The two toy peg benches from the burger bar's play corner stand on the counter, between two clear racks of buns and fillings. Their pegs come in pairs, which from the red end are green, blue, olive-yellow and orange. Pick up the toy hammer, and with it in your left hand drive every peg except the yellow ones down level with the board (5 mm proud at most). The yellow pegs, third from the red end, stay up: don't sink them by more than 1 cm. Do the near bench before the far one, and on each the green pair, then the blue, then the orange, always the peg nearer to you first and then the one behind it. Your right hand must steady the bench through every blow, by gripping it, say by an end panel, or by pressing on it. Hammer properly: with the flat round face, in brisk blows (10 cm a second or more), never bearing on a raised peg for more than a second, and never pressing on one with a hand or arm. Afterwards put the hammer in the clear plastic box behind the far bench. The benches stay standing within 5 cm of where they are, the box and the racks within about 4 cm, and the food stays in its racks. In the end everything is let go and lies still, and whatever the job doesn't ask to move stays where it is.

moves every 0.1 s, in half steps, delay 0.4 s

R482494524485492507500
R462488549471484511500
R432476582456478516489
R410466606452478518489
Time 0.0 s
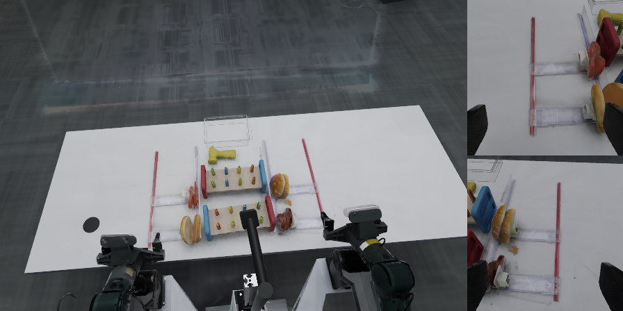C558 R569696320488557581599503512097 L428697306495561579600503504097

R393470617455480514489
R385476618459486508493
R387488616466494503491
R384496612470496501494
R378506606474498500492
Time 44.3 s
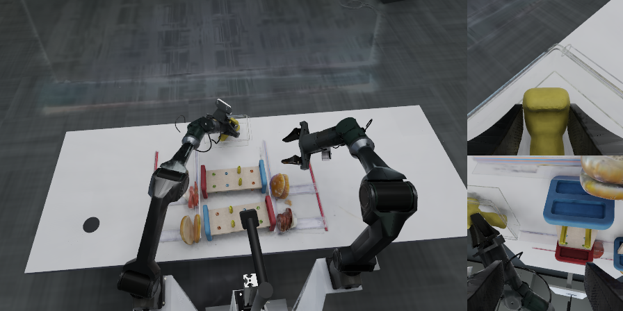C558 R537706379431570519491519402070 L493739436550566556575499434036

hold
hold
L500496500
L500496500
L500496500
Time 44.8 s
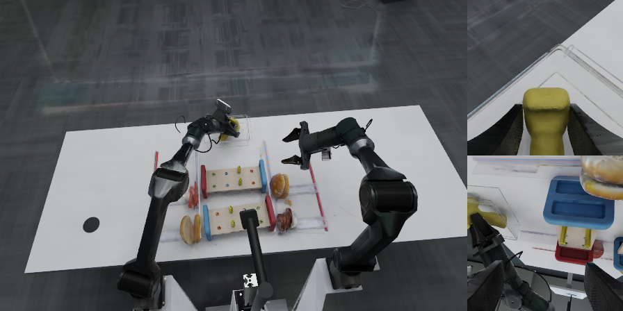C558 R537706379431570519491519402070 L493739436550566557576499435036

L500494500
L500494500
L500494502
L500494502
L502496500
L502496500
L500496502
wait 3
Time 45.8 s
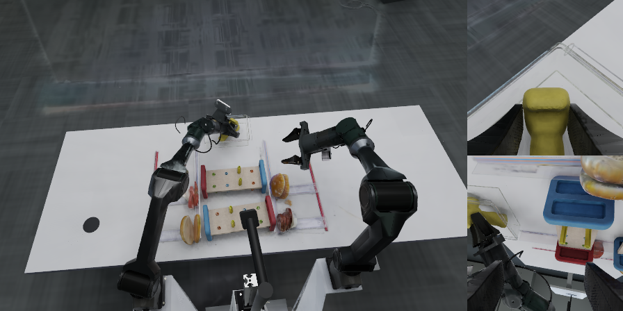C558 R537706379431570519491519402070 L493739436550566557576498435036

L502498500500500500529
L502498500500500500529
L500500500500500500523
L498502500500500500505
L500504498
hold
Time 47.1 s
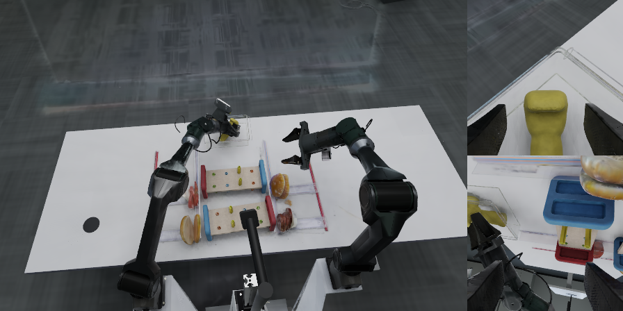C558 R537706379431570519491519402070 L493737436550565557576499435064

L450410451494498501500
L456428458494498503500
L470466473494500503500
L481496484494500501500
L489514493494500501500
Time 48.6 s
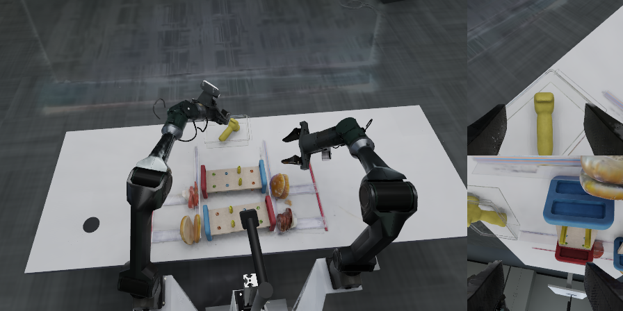C558 R537706379431570519491519402070 L484705425550565557576499435064

hold
hold
hold
hold
hold
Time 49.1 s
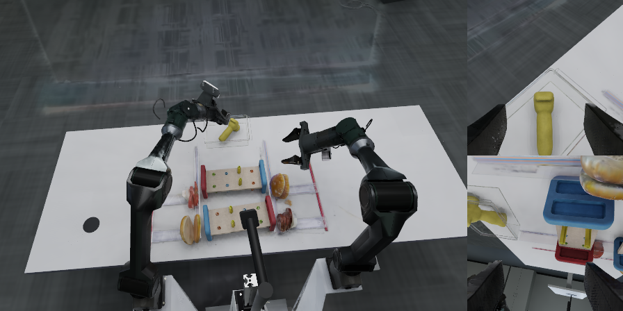C558 R537706379431570519491519402070 L484705425550565557576499435064

hold
hold
hold
hold
hold
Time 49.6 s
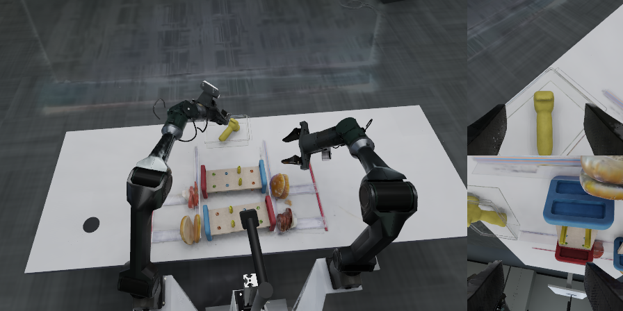C558 R537706379431570519491519402070 L484705425550565557576499435064

done
